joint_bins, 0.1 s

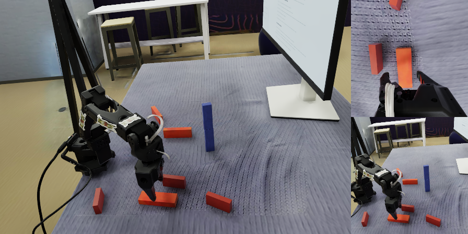R joints 33 24 -10 76 122, 198 -121 42, 0 0 -100, -5 -100 0, 48. Camera 385 -541 483, -23 84 -50, 97 20 -12

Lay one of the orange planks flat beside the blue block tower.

128 132 129 124 129 105
